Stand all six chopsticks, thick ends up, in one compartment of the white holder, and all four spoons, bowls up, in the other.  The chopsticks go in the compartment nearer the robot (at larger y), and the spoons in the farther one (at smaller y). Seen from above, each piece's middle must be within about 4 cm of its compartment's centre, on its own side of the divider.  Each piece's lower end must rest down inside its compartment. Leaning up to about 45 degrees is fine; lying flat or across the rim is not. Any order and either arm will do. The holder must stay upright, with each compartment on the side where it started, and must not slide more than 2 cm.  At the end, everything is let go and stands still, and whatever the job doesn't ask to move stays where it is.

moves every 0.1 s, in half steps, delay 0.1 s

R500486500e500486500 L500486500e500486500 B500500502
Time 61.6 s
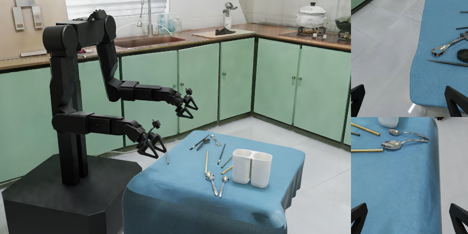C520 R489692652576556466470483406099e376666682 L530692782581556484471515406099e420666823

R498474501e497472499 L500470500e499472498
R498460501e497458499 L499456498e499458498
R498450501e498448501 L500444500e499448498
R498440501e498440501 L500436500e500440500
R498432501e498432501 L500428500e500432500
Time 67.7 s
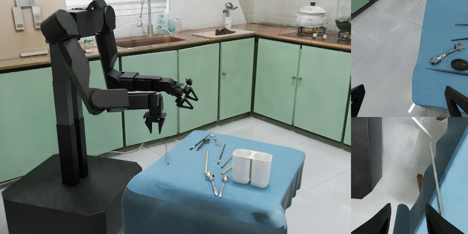C520 R479697724501600503598499481041e422637673 L530678782581556484471515406099e421654823

R513502507494492502500e535474499
R512498498494494502500
R506498500
hold
hold
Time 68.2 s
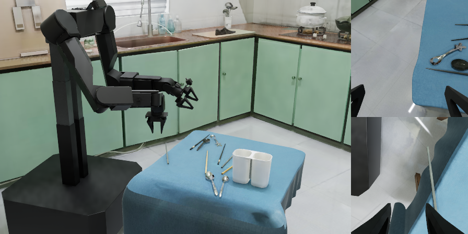C520 R481697725500600501599500486041e426634674 L530678782581556484471515406099e421654823

hold
R501500504
R501498504
R503498501
R503496501
R502496499
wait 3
B505500503
B510500507
B515500510
B519501511
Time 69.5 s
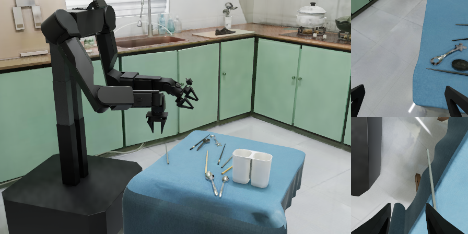C520 R482697726500600501599500486041e428633674 L531678783581556484471515405099e421654823

B520501512
B520501512
B520501512
B520501511
B520501511
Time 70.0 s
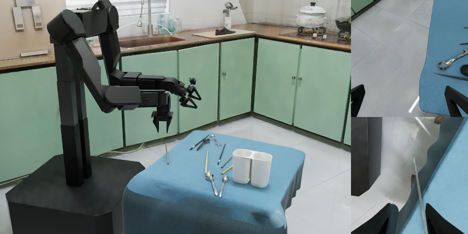C520 R488697728500600501599500489041e436633674 L536678786582556486474515405099e425654823

B520502512
B520502512
B520502512
B521502512
B521501511
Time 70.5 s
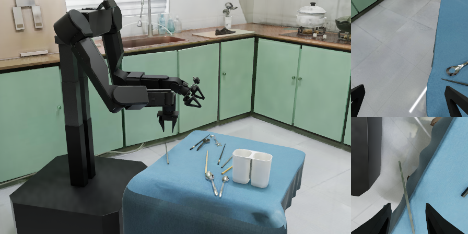C520 R495697730500600501600500492041e444633675 L541678789582556489477515404099e429654823

B521501512
B520501512
B520501512
B520502512
B520502512
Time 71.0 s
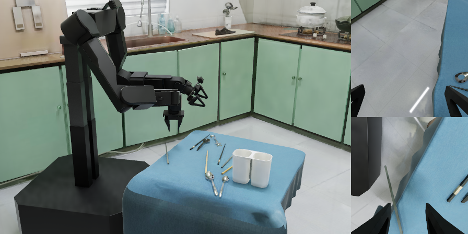C520 R502697732500600501600500495041e453633676 L546678793582556491480515403099e433654823

B520502512
B520502511
B520501511
B520501511
B520501512
